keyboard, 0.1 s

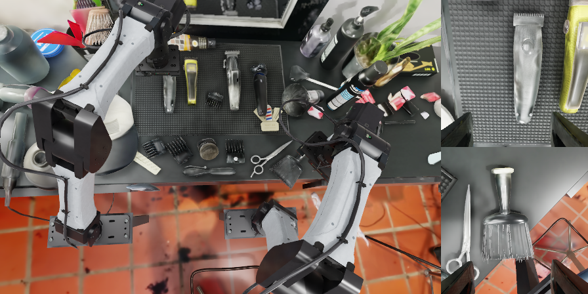R 317 683 131, 10 99 9, 69 -1 -72, 60. L -85 693 359, -3 99 10, 100 2 6, 60. Camera 814, 11 97 22, 99 -11 0

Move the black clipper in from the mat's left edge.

-
